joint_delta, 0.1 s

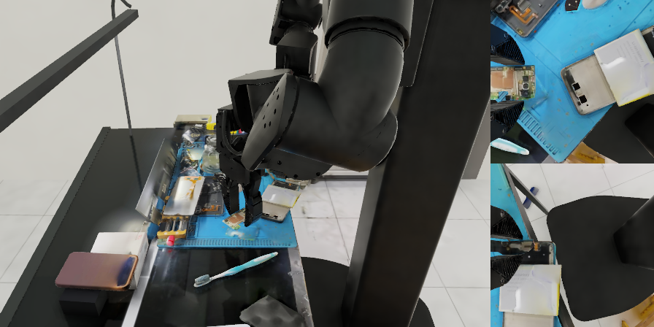R joints -17 -32 90 -117 77 16 88, 91 -38 48, 0 -6 -100, 29 96 -6, 18. L joints -17 50 -79 -123 -60 34 -73, 180 142 50, 0 0 -100, -74 68 0, 44. Camera 117 812 611, 7 -84 -54, -100 -9 0

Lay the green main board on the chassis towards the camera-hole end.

R521520504532506517483487 L500500500500500500500486
